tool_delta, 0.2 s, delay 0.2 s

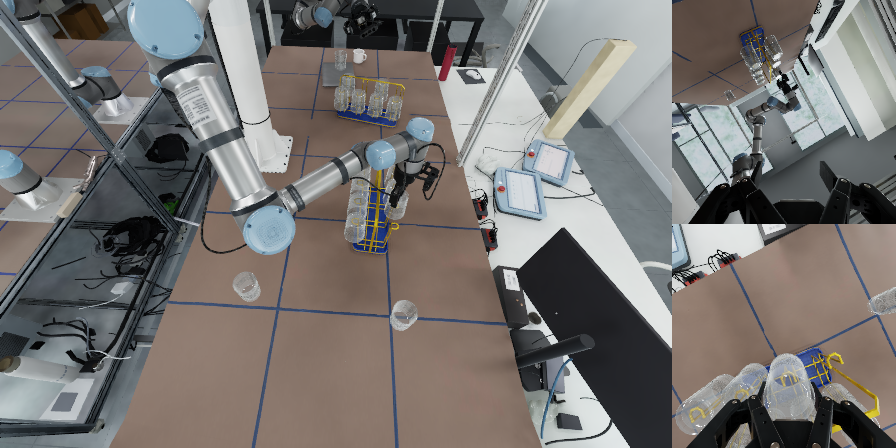R 237 801 669, 0 100 0, -51 0 -86, 71. L 108 475 1288, -1 -3 -100, 86 -50 0, 88. Camera 1004, 1 82 57, 100 -1 0

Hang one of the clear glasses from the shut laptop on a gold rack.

R499500536500500500469 L500500500500500500499
